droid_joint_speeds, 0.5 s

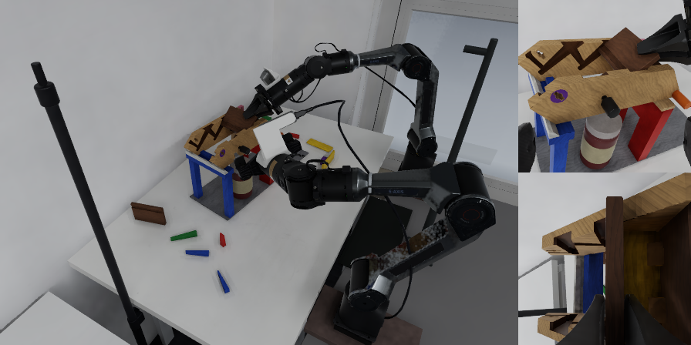R joints 32 104 -92 18 28 44, 435 22 257, 61 56 -57, -11 -65 -75, 10. L joints 14 61 -43 -82 52 81, 310 201 295, 76 -59 -29, -55 -81 21, 88. Camera -27 787 775, 38 -68 -63, -87 -49 0

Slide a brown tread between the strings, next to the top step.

[0.03, 0.04, 0.00, -0.04, -0.05, 0.04, 1.00, 0.00, 0.00, 0.00, 0.00, 0.00, 0.00, 0.00]
